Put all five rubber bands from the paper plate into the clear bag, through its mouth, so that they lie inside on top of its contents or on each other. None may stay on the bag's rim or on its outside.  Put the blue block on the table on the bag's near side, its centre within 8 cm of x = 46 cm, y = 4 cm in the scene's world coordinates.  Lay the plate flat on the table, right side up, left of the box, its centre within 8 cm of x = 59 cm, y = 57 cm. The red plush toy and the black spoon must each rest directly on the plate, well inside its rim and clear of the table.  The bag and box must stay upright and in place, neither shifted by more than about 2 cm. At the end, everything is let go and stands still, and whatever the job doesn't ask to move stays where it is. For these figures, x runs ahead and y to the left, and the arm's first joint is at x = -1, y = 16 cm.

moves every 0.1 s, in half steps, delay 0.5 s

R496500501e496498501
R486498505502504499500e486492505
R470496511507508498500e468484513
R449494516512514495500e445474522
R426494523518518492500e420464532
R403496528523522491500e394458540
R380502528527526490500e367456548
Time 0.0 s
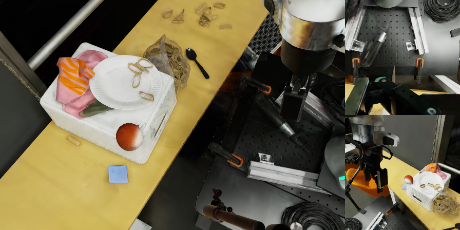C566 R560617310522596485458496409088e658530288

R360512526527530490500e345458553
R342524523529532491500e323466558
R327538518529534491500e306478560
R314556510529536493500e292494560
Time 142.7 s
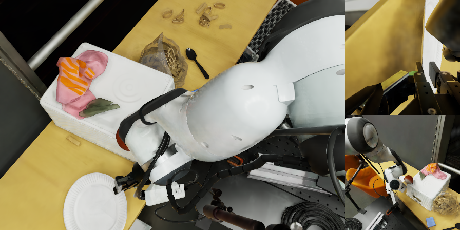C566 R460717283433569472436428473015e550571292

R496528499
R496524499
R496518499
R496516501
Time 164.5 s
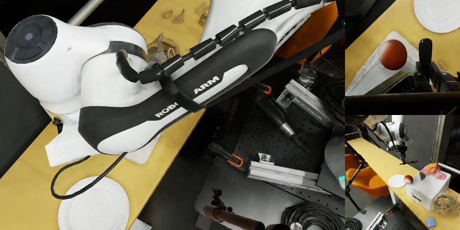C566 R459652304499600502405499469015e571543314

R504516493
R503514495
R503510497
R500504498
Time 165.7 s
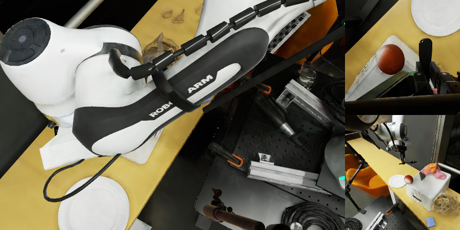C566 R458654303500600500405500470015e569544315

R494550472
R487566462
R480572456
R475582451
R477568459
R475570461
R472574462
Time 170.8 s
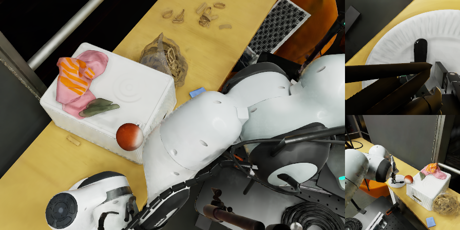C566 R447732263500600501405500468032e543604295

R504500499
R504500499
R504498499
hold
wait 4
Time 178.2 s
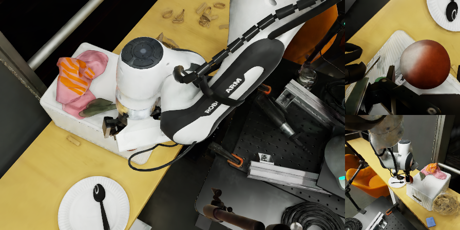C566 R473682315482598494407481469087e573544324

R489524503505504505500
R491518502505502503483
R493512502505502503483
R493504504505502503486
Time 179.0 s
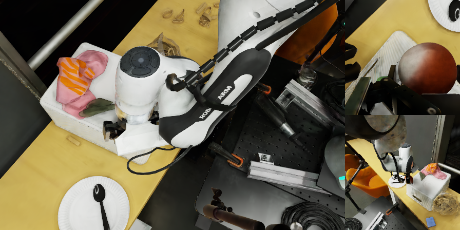C566 R471688315482598494407481469080e569547324

hold
hold
hold
hold
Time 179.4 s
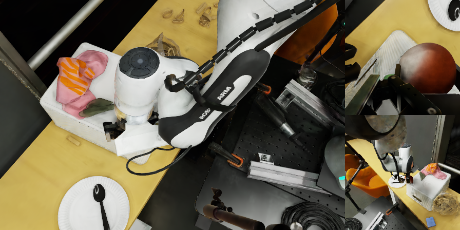C566 R471688315481598495407480469070e568548324

R502500500498500500460
R502500499498500500460
R502498499498500500460
R502500499498500500460
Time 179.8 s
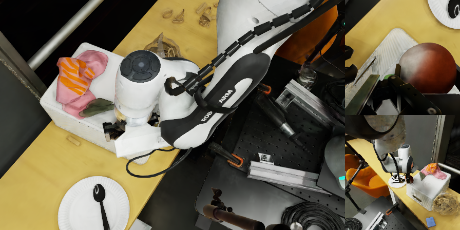C566 R470688316480598496407480469070e568548323

R502500499498500500460
hold
hold
hold
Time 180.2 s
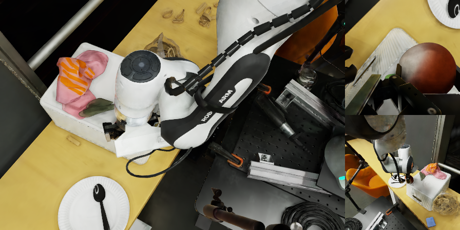C566 R470688316480598497407480469068e568548323

hold
hold
hold
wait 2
R499470494
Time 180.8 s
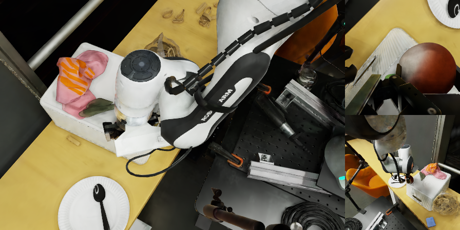C566 R470688316480598496407480470068e568548323

R498442491
R482438471502490500490
R470440454504482499490
R472454456505482497490
R463482450503478497490
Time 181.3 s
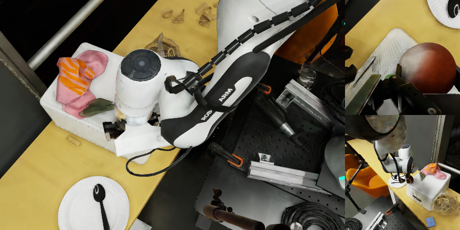C566 R470688316480598496407479470068e568548324

R455508448503476497490
R446526442503472497490
R438542435503472497490
R432550434505470497490
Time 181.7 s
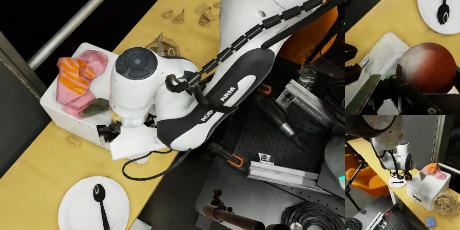C566 R467682310478597494409478466068e569546323

R429552435505470497490
R428554439506474499490
R428556441506478499490
R429556444506480499490
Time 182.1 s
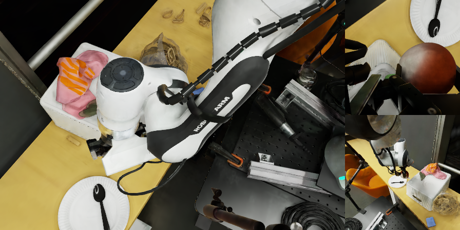C566 R463682301480598491413478456068e567549322

R429558444506482499490
R429560446508484500490
R428562448508484500490
R428564448508486500490
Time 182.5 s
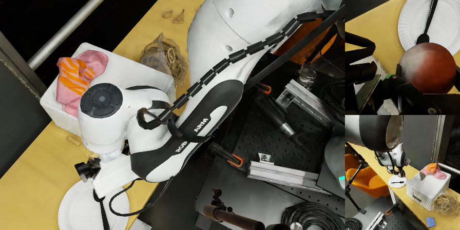C566 R456688291481598488419478446068e560556320

R428564450510486500490
R428566450510486500490
R433574455510486500490
R435582462510488500490
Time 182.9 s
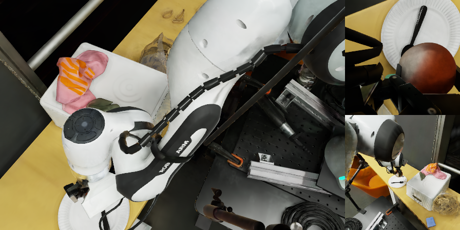C566 R448696279483597485424477439068e552568316

R442584469512490501490
R452564486512492503490
R463560499512494503490
R473554510512496503490
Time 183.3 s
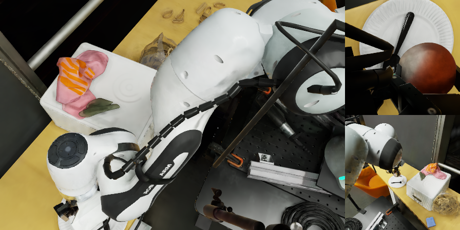C566 R442703270484597484428477435068e547578312

R478550515512496501490
R482540514512496501490
R485536511512496501490
R487530509512496501490
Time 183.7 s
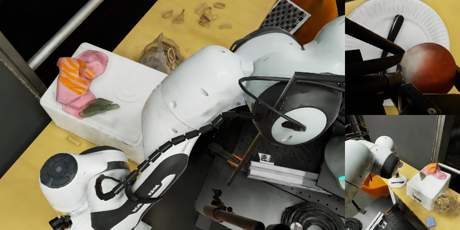C566 R436714263485597483431477432068e543593306

R487528509512496501490
R489520510512496501490
R489520512512496501490
R491520512512496501490
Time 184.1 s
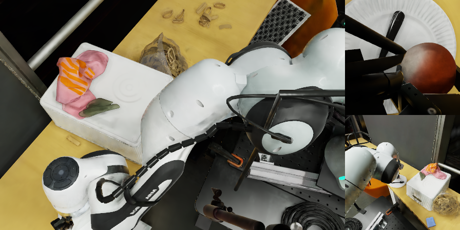C566 R434721263485597482431477432068e543600305

R491524512512496501490
R491524510512496501490
R491520510512496501490
R491514510512496501490
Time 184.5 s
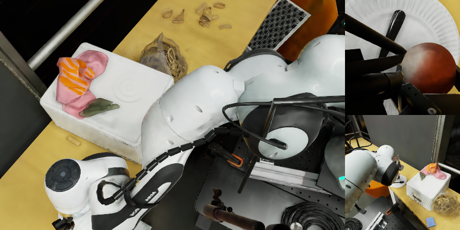C566 R434724263484597482431476432068e543604304

R491508510512496501490
R491506510512496501490
R494504507510496500490
R497504503506498499490
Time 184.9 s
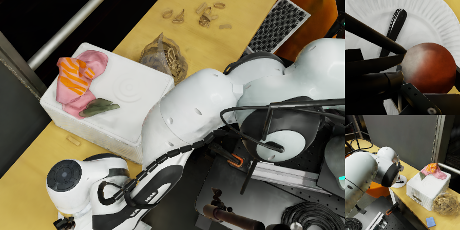C566 R434726263484597482430476432068e543606303

R499502504
R499502504
R501502504
hold
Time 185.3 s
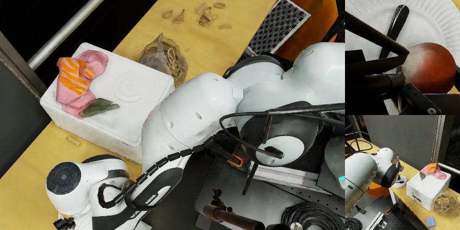C566 R433727264484598485432478430068e543607302

hold
hold
R502500500500502500520
R502500500500502500520
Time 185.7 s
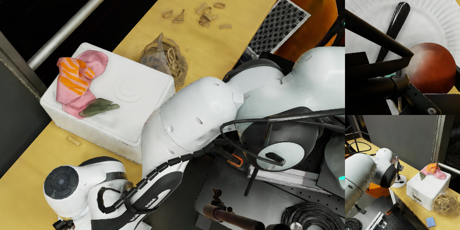C566 R432728264485598487432480429068e543608301

R502500500500500500520
R502500499500500500513
R502498499500500500505
hold
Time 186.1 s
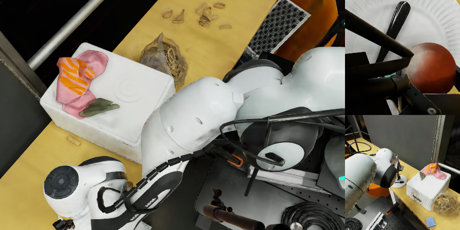C566 R432728264485598487432480429068e543608301

hold
hold
hold
hold
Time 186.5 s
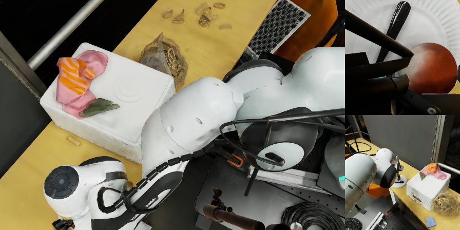C566 R432728264484598487432480429088e543608301

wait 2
R503472503
R509446506
R512420511
R517400514
R522382518
R528370519
R533360518
R536356519
